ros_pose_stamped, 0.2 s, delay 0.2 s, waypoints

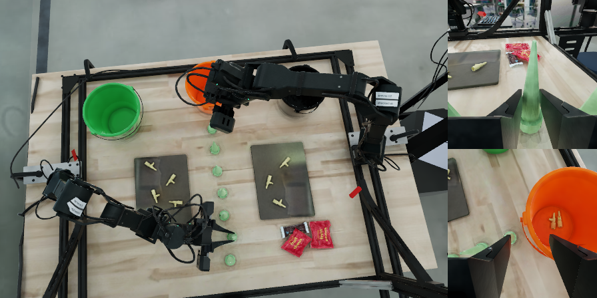R 174 -19 159, 20 47 -86, 94 -35 3, 39. L -200 -13 59, -17 -95 -27, -98 17 0, 17. Camera -194 -6 1035, 25 -2 -97, -11 -99 -1
right_pose: {position: {x: 0.1738, y: -0.0189, z: 0.1591}, orientation: {x: -0.789, y: -0.552, z: -0.228, w: 0.141}}
right_gripper: {position: 0.0395}
left_pose: {position: {x: -0.1997, y: -0.0127, z: 0.0587}, orientation: {x: 0.511, y: -0.610, z: 0.389, w: 0.464}}
left_gripper: {position: 0.0169}

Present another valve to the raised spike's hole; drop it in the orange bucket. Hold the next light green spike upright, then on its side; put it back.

right_pose: {position: {x: 0.1513, y: -0.0213, z: 0.1595}, orientation: {x: -0.769, y: -0.566, z: -0.251, w: 0.157}}
right_gripper: {position: 0.0396}
left_pose: {position: {x: -0.1997, y: -0.0138, z: 0.0452}, orientation: {x: 0.514, y: -0.607, z: 0.390, w: 0.464}}
left_gripper: {position: 0.0000}
